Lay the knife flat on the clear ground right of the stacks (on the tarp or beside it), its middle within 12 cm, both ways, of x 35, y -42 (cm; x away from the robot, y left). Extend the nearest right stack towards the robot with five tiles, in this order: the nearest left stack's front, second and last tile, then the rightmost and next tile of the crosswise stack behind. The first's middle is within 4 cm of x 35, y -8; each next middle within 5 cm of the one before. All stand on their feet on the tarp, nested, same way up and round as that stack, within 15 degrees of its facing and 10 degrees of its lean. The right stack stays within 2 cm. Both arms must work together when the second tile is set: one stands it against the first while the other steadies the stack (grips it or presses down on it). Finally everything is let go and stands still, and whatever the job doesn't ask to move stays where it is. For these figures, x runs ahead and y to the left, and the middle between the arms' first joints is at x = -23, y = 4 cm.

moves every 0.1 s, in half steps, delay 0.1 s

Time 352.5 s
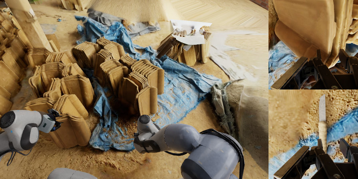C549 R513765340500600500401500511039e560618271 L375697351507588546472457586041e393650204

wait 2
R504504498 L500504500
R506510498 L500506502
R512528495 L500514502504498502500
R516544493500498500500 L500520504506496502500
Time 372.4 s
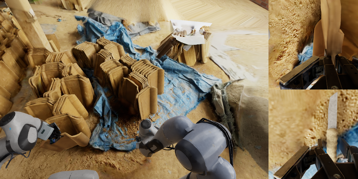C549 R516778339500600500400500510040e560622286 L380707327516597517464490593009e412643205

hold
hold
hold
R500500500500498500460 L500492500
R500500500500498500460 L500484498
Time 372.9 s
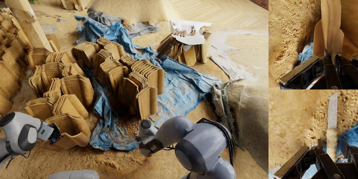C549 R516778339500600500400500510039e560622286 L380707327516597517464490593009e412643204

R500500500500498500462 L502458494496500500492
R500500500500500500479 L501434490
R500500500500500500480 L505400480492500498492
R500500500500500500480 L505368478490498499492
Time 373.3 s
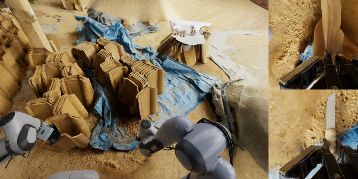C549 R516778339500600500400500510020e560622286 L380707325517598513465493593009e412643204

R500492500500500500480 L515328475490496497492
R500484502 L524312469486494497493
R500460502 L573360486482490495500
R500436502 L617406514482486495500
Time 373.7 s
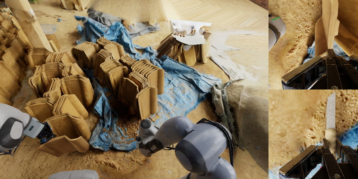C549 R516777339500600499400500509020e560622283 L383682317518598508462499593001e414642205

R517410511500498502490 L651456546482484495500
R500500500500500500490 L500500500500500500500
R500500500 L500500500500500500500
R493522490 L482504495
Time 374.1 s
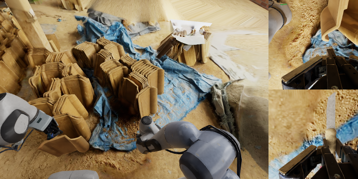C549 R517769340501600500400501508020e561619276 L394675319517598507459501591001e415641206

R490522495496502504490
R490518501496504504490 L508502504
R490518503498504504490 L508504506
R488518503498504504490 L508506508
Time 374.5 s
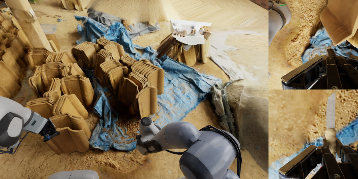C549 R517770339502600499400502508020e561619276 L392675318519598509458500591001e415643204

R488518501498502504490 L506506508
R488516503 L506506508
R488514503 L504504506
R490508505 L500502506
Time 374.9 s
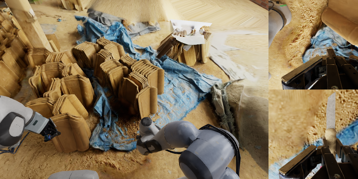C549 R516772338500600498400501508020e561620277 L393676318519598508459500591001e415642205

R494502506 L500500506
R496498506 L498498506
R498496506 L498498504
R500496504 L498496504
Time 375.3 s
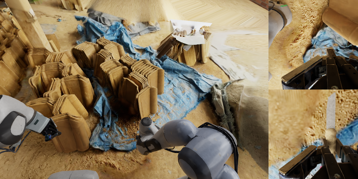C549 R515773339499600498400499509020e561620279 L393676318519598506459502591001e415642205

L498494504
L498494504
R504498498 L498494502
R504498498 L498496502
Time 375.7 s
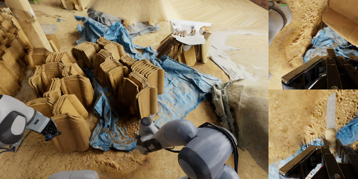C549 R515772339499600499400500509020e561620279 L393676318519598507459502591001e415642205

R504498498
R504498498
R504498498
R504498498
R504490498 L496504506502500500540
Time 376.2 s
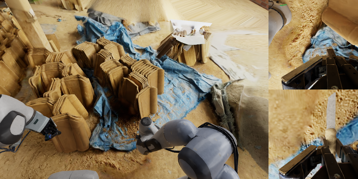C549 R515772339499600499400500509020e561620279 L393676318519598507459501591001e415642205

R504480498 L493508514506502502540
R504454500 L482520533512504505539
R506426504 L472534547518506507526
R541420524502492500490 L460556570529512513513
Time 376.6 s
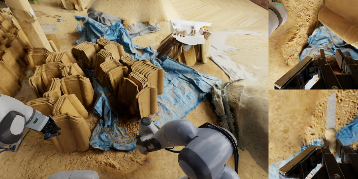C549 R515770339500600497400500509020e561620277 L391676323518597513457496590040e414642205

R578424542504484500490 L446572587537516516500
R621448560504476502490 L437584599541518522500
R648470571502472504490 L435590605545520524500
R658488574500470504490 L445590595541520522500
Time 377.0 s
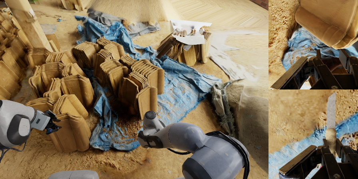C549 R530762348502600499400502499020e563618270 L382685340512593533462473589041e412642206

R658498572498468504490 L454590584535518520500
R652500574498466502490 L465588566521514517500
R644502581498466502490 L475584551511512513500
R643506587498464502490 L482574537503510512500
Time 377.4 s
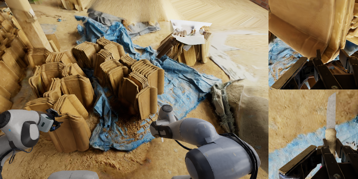C549 R556760359501600500401501483020e568618273 L375697352509588547466458584041e407640208

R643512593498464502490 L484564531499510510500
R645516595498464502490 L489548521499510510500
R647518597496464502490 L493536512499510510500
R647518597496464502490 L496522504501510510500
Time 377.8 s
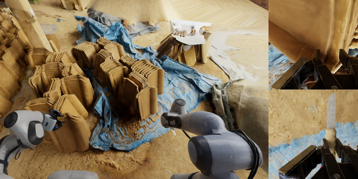C549 R579760371501600500406501467020e574620281 L373704356509588546467459585041e405637213

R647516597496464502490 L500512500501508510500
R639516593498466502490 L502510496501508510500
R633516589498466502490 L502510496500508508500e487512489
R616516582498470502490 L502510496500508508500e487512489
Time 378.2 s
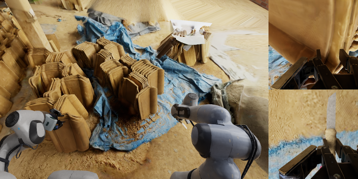C549 R599761382501600500411501454020e581624290 L373705357509588546467458585041e404636214

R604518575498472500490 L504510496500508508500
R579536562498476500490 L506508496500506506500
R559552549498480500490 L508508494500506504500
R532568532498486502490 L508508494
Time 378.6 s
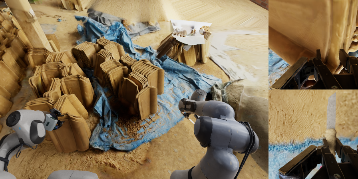C549 R615763391501600500417501444020e587629298 L372705357507588546470457586041e403636214

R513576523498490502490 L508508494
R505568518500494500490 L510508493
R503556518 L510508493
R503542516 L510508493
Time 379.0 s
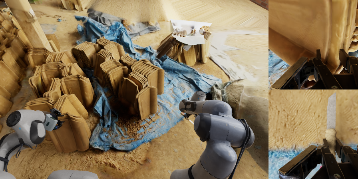C549 R618772393500600498419499442020e591634304 L372705357506588546471457586041e403636214

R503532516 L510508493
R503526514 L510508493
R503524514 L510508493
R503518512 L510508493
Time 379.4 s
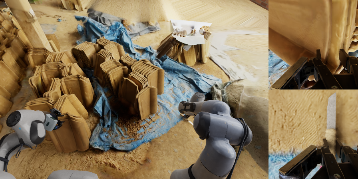C549 R618776393500600498419499441020e592637307 L372705357506588546472457586041e403636214

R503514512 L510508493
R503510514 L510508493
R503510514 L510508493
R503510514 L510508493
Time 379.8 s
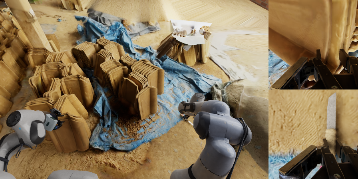C549 R618777393500600498419499441020e592637307 L372705357506588546472457586041e403636214

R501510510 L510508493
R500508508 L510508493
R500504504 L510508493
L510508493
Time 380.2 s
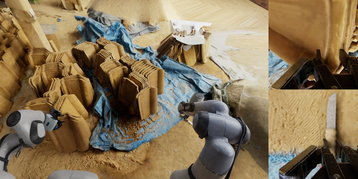C549 R618778395501600499420500441020e592638308 L372705357506588546472457586041e403636214

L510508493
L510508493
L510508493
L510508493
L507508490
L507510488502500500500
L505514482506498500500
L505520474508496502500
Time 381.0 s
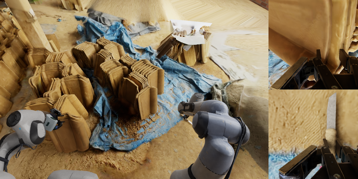C549 R619778395501600499420501440020e592638309 L372705357506588547472456585041e403637213

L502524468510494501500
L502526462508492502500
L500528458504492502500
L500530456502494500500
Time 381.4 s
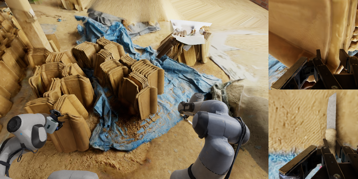C549 R619778395501600499420501440020e592638309 L372705357504585553471451582041e404639210

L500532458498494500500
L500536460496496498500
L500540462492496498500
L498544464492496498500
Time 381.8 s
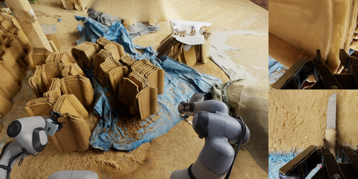C549 R619778395501600499420501440020e592638309 L372705356503583556470447580041e405641207

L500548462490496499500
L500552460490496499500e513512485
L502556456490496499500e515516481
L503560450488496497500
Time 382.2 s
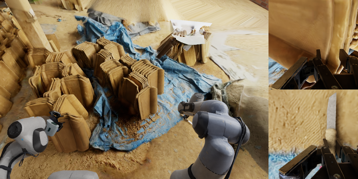C549 R619778395501600499420501440020e592638309 L372705356502582557471446579041e405642207

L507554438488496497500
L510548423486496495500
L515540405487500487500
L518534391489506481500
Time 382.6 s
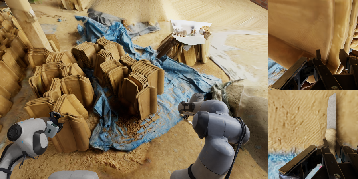C549 R618778395501600499420500440020e592638309 L373708351504583555470449580041e407646203

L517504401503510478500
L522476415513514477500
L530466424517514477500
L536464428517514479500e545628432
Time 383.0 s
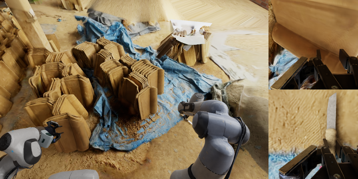C549 R618778395501600499420500440020e592638309 L373712339513584552469454583041e411655195

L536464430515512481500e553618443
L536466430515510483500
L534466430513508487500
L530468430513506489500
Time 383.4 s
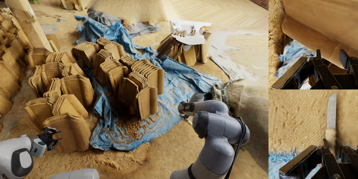C549 R619778395501600499420500440020e592638309 L376710328524581554469454583041e417671188

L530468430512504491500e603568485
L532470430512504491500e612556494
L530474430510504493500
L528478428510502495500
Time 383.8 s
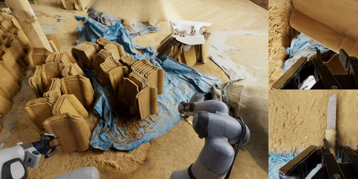C549 R619778395501600499420500440020e592638309 L378708319529578555469453583041e426678185

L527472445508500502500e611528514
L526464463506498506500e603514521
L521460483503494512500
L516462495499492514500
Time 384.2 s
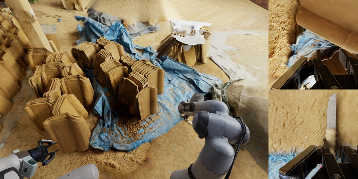C549 R619778395501600499420500440020e592638309 L380705310528578557469452582041e439681187

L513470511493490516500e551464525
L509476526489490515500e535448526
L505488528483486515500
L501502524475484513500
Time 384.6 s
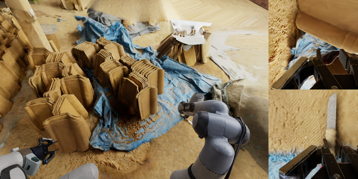C549 R619778395501600499420500440020e592638309 L381702312518583553470453583041e444678189

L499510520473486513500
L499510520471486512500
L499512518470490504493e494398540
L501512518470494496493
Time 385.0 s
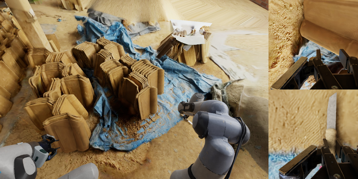C549 R618778395501600499420500440020e592638309 L380705314508590542469462587041e445670192

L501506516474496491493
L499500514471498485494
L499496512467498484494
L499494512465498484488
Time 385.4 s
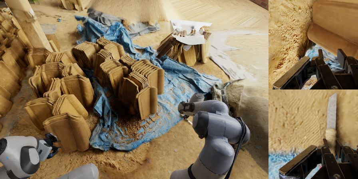C549 R618778395501600499420500440019e592638308 L380709314510595530467475591029e441658196

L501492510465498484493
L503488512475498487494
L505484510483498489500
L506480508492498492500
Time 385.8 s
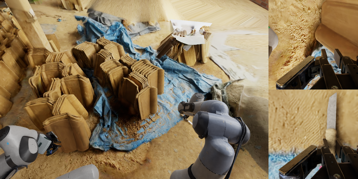C549 R618778395501600499420500440019e592638308 L379710315514597517466488593022e435647202

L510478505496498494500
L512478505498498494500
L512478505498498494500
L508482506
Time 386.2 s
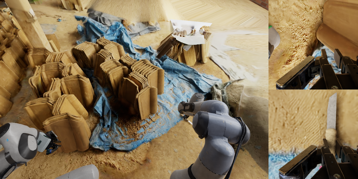C549 R618778395501600499420500440019e592638308 L380709315516597516466490593022e434645204

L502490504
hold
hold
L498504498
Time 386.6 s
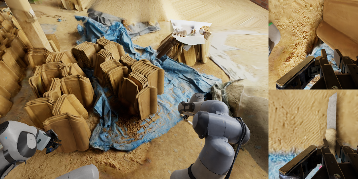C549 R618778395501600499420500440019e592638308 L381707316517597516465491593022e434644205

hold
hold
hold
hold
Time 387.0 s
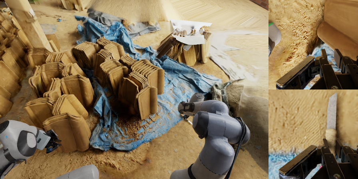C549 R618778395501600499420500440019e592638308 L380708316517597515465492593022e434643206

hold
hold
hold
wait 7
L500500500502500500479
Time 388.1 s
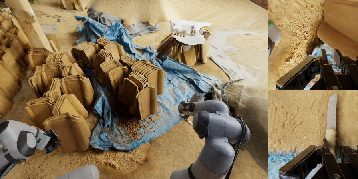C549 R618778395501600499420500440019e592638308 L380708316517597515465492593022e434643206

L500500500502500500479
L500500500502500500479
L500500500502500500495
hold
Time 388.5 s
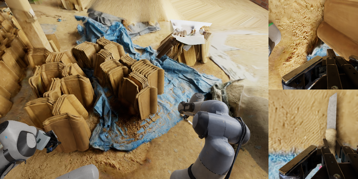C549 R618778395501600499420500440019e592638308 L380707316517597515465492593001e435643206

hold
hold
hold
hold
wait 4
